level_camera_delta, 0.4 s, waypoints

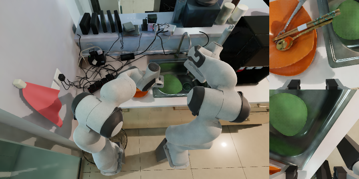R 394 884 612, -33 93 -19, 49 0 -87, 45. L 86 931 561, -4 99 13, 99 5 -12, 30. Camera 1095, -2 87 50, 100 2 0

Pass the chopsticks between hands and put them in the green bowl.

R500500500500500500499 L541509556494399491499
